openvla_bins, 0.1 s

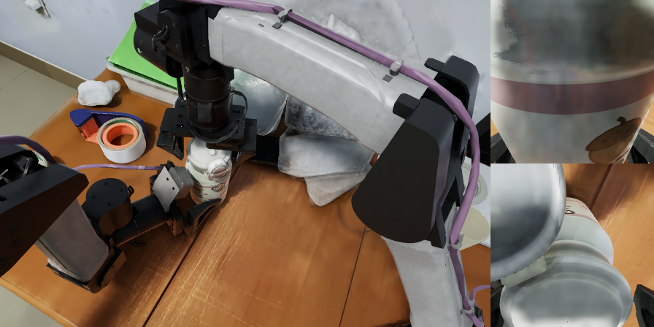R -58 -13 499, -7 58 81, 100 9 2, 89. L -81 46 591, 80 -36 49, 57 72 -39, 75. Camera 564, 10 -54 -84

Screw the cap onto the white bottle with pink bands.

130 122 120 134 122 122 255 128 128 128 128 128 128 96
